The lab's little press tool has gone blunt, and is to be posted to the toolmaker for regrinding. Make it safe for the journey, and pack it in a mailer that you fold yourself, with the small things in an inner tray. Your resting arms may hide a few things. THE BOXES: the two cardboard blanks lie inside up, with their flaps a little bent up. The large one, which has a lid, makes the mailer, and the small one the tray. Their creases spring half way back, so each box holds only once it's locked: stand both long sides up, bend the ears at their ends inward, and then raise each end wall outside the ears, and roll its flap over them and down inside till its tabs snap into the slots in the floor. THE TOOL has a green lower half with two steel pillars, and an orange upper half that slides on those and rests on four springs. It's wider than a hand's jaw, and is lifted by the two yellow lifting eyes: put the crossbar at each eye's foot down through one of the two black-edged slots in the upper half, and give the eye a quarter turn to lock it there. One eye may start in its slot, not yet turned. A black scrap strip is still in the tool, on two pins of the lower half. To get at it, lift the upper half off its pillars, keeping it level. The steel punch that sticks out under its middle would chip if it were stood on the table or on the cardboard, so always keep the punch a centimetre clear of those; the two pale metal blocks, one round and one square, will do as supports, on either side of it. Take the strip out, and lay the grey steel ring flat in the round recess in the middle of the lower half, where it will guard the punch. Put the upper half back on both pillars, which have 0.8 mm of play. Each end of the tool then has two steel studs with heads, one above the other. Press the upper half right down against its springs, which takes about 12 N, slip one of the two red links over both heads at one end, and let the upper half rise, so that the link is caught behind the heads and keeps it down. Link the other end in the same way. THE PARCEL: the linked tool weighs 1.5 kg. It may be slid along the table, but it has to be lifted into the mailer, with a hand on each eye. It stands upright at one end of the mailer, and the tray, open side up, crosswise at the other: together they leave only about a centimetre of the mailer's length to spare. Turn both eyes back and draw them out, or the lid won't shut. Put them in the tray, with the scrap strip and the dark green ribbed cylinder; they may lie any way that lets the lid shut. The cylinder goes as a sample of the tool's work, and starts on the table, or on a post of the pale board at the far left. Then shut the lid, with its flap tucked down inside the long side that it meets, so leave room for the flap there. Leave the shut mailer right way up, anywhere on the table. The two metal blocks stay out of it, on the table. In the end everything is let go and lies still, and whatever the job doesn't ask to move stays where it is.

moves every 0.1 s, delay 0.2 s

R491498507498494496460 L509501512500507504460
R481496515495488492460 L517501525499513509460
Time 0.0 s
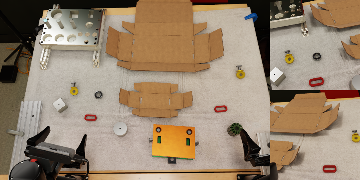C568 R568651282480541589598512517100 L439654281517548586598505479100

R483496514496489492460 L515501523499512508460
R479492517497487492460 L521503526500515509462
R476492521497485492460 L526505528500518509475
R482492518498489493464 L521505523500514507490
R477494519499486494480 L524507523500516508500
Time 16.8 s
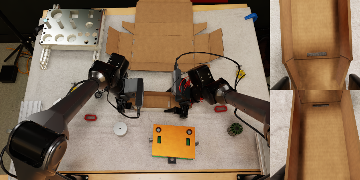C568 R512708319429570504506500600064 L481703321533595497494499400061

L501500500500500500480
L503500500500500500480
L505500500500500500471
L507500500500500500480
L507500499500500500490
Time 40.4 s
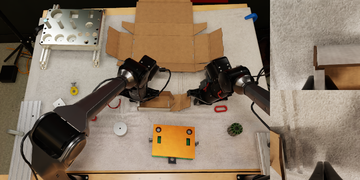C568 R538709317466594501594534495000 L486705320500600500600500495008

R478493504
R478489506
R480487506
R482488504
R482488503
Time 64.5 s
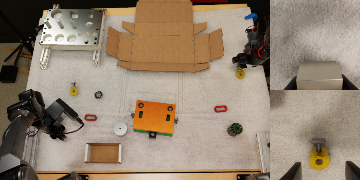C568 R586696350501599515599497511046 L411709294500600500577499436038

R497511487493499502500
R497509489494500502500
R497507492496500501500
R498504495
R499503496
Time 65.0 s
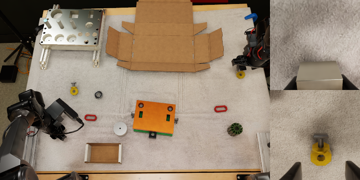C568 R586698347500599511599499512046 L411709294500600500577499436038

R499502498
R499501499
hold
hold
L500477500
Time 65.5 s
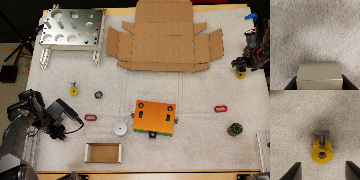C568 R586699346500600509599499512046 L411709294500600500577499436038

L500455500
L506438499500498500500
L512432497501495500500
L526451494500492500500
L537470491500490500500
L542484490500490500500
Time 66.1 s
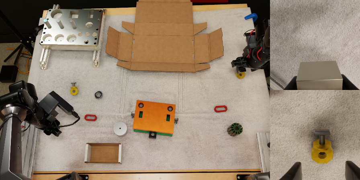C568 R586699346500600509599499512046 L414689295500600500579500439038

L543491490500490500500
L543496489500489499500
L544498488499489499500
L544498488500489499500
L544497489500489500500
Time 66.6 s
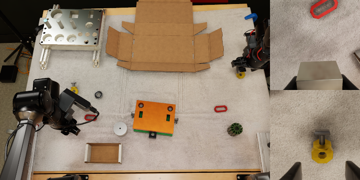C568 R586699346500600509599499512046 L430686292500600500586500448038

L544497489500489500500
L544497489500489500500
L543497490500489500500
L543497491500489500500
L544497493501489499500
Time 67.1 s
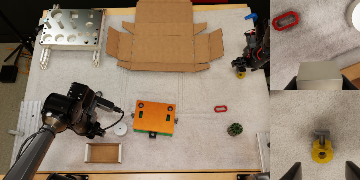C568 R586699346500600509599499512046 L448686288499600499591500460038

L545496494501489499500
L546496495501489499500
L547495495502489499500
L547496495502489499500
L546496495502489498500
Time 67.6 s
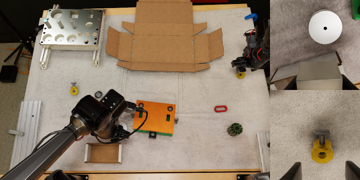C568 R586699346500600509599499512046 L467686284498600498596501474038

L546496495501489498500
L547495495501489498500
L547495494501490499500
L547497494502490499500
L547499493502490498500
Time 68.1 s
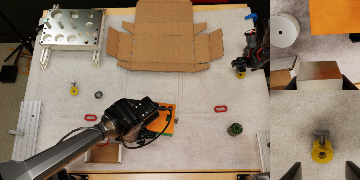C568 R586699346500600509599499512046 L483686282498600498599501486038

L545500494502489498500
L536513496502490499500
L527525498501492499500
L519532499501493499500
L511521500502495499500
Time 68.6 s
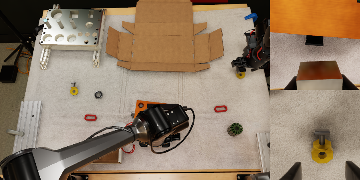C568 R586699346500600509599499512046 L500690279498600499600502499038

L505519500502497499500
L503518500
L502519500
L501517500
L501513500
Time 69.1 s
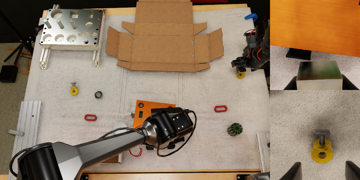C568 R586699346500600509599499512046 L503700279499600499600501504038

L501510501
L501508501
L501508500
L501508500
L501505500
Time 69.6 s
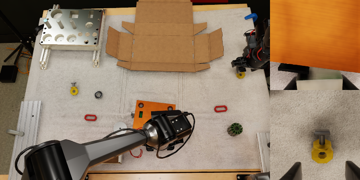C568 R585699346500600509599499512046 L504706279499600499600501504038

L500503500
L500502500
hold
hold
hold
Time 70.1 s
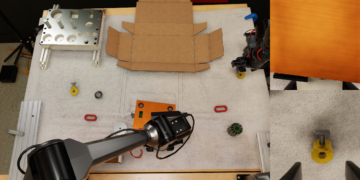C568 R585699346500600509599499512046 L504708279499600499600501504038

hold
L500501500501501500517
L500501499500501500517
L500500500500501500511
hold
hold
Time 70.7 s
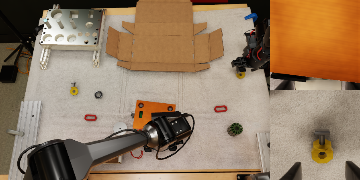C568 R585699346500600509599499512046 L504709279500600500600500504054

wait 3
L497480501501503500520
L495461502502506499520
L489453505505513498510
L485454509507518497500
L475469513508522497500
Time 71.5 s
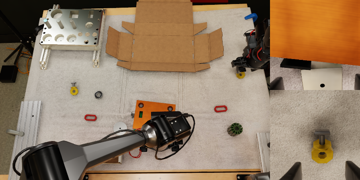C568 R585699346500600509599499512046 L502701278500600500600500498073

L467481516508522497500
L460492517508523498500
L460497518508523498500
L462498519509523497500
L464498519509523496500
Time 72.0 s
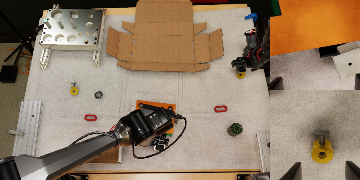C568 R585699346500600509599499512046 L489693284506600508594497467073

L477498514506516497500
L480499512506515497500
L481500511505514497500
L480500511505514496500
L488500508504510497500
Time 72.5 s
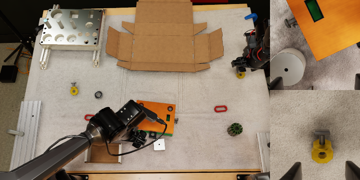C568 R585699346500600509599499512046 L478693289510599514584499446073

L492502506503508497500
L494504505503507497500
L494504505503507497500
L494504505503507497500
L496503505502506497500
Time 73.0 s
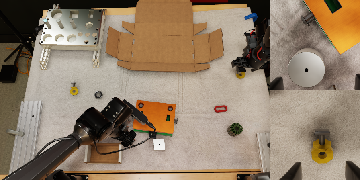C568 R585699346500600509599499512046 L472695291513598516576500435073

L496503504502506497500
L496502504502505497500
L497502504502505497500
L499500503502503497500
L501499503502502497500
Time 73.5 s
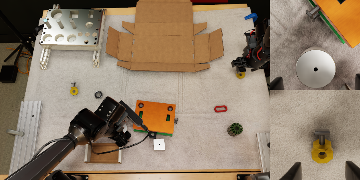C568 R585699346500600509599499512046 L468698293516597516570501429073

L502498502501500497500
L502497502
L503497501
L503497501
L502498501
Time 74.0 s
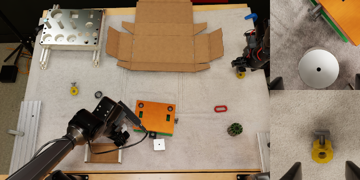C568 R585699346500600509599499512046 L468698293517597517569500428073

L501499501
hold
hold
hold
L501509501
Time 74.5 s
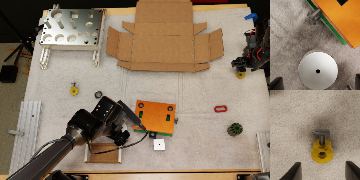C568 R585699346500600509599499512046 L469697293519597517569500428073

L502516503
L502520503
L502516502
L501514501
L501513501
L501513501
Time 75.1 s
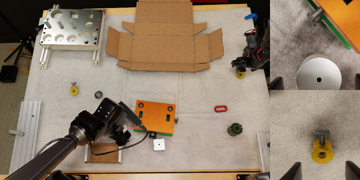C568 R585699346500600509599499512046 L469702294519596518569500428073

L500513500
L500512500
L500512500
L501512500
L500509500
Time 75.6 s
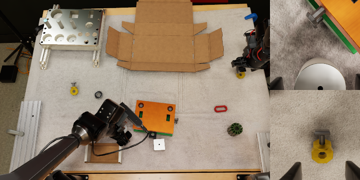C568 R585699346500600509599499512046 L470706295519596518569500428073

L500506499
L499504499
L499504499
L499504498
L499504498
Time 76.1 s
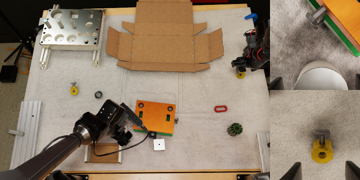C568 R585699346500600509599499512046 L470707295520596519569500428073

L499503499499500501494
L500502499500500501494
L500501500500500501488
L500500500500500500488
L500500500500500500488
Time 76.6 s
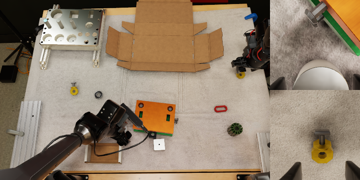C568 R585699346500600509599499512046 L470708295519597517569500428064

L500499501500500500488
L500499501500500500488
L500500501500500500488
L500499500500500500494
L500499500500500500494
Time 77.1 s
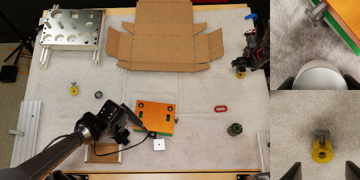C568 R585699346500600509599499512046 L470708295519597517569500428050

L500500500500500500494
L500500500500500500504
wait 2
L501479497500505500500
L502459495500510500500
L508449486501516500500
L513449478501521499500
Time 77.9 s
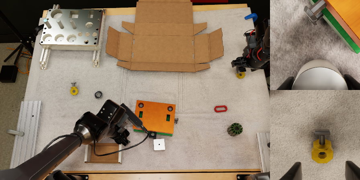C568 R585699346500600509599499512046 L469705293518597515567500426050

L517466467501522498500
L519481460500522498500
L517490466500517498500
L517495465500517499500
L517498463500517499500
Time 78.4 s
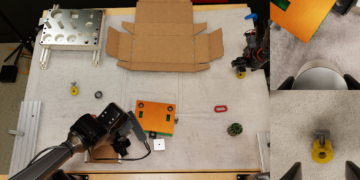C568 R585699346500600509599499512046 L475692283522597511543500410050

L515498467500515499500
L513508470500515499500
L511517473500515499500
L510519478500514498500
L509520486500511498500
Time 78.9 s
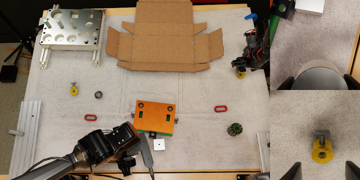C568 R585699346500600509599499512046 L480694271523597505524499403050

L508519492500508498500
L507518495501506498500
L506515496501505498500
L505512497500504498500
L505510498500504498500
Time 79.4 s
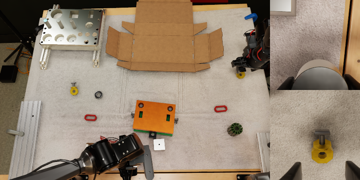C568 R585699346500600509599499512046 L482703266523597502512499401050

L504509498500503498500
L504508498500503498500
L504507498500503498500
L504506498500503498500
L504505498
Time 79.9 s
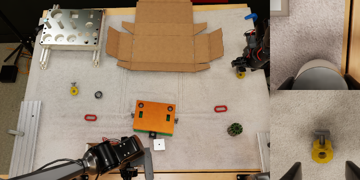C568 R585699346500600509599499512046 L482707266524597502509500400050

L503502498
L503501498
L503500498
L503500498
L502500498
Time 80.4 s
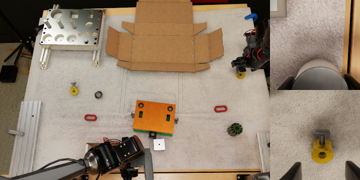C568 R585699346500600509599499512046 L483709266525597502508500400050

L502500498
L502500498
L501500498
hold
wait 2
L500500500500500500517
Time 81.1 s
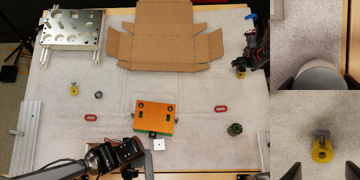C568 R585699346500600509599499512046 L483709265526597501507500400050

L500500500500500500517
L500500500500500500511
hold
hold
hold
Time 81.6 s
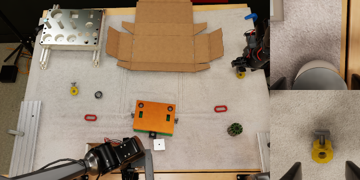C568 R585699346500600509599499512046 L484709265526597501507499400066

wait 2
L500481501500495500500
L500461501501490500500
L501452503501483499500
L501453505502478498500
L500457506503474498500
L500459506503473498500
L502459508503473498500
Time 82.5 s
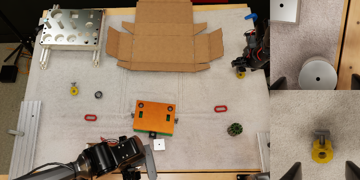C568 R585699346500600509599499512046 L484694265527596508526500404066

L503459510503473498500
L508464517503473498500
L513470523503473498500
L517481528503473498500
L519491531503473498500
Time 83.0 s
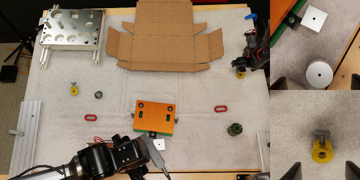C568 R585699346500600509599499512046 L488679269526595520558501419066

L519503532503472498500
L520511532504472498500
L517520526504472497500
L513526521505472496500
L508528516504474496500
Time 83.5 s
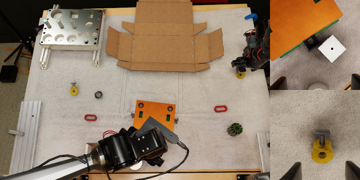C568 R585699346500600509599499512046 L494681278519594529581502441066

L503528511504477498500
L502524507503481499500
L501515505503488499500
L500512505503490499500
L500511505503491499500
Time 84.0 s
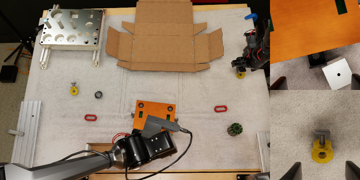C568 R585699346500600509599499512046 L497691283511592537595501468066

L500511505502491499500
L499510504502491500500
L499509504502492500500
L499509504503492500500
L499509504503493500500
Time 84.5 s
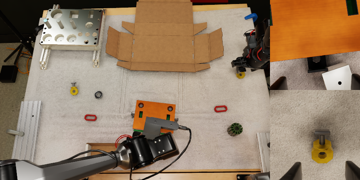C568 R585699346500600509599499512046 L498696283508592539598500479066

L499507504503494500500
L499504504502496500500
L499502503502497500500
L498501503
L498501503
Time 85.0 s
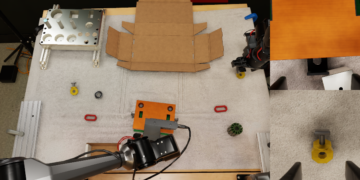C568 R585699346500600509599499512046 L498698284507591540599499485066

L498500503
L498500503
L498500503
hold
hold
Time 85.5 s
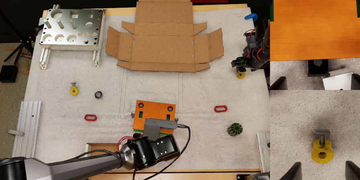C568 R585699346500600509599499512046 L498699284507591541599499486066

hold
hold
L501502505
L502503510
L503502513
L504500515
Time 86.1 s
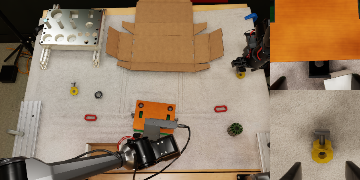C568 R585699346500600509599499512046 L498699285506591542599500487066

L505498515
L507497514
L507496513
L507494514
L508493515
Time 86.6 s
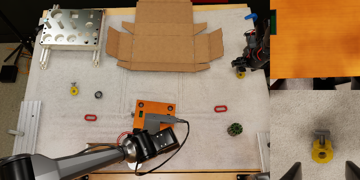C568 R585699346500600509599499512046 L497701289504591540599502486066

L508493516502500498500
L508493514502500497500
L507493512502500497500
L507493509502500497500
L507492508502500497500
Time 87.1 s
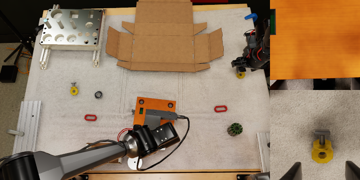C568 R585699346500600509599499512046 L497701292504592540599502486066

L507493507502500497500
L507493507502500497500
L507493506
L506494505
L504495503
L502497501
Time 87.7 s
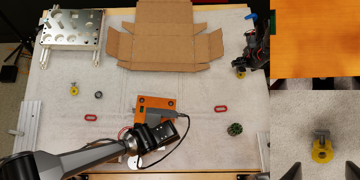C568 R585699346500600509599499512046 L498701293505591541599501486066

hold
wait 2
R500509500 L495486496
R500518500 L490472493501499500500
R501521501500499500500 L487467491
R501523502 L474479498503497502480
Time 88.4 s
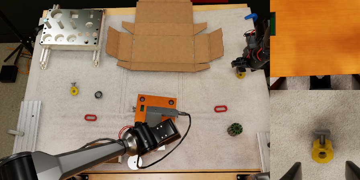C568 R585700346500600509599499512046 L499696294508590543599498486066

R501523503 L462494505503497503480
R500523503 L454504510504496504490
R500518503 L462508507502498505500
R500511502 L464508508502498504500
R500504502 L462506510503498503500
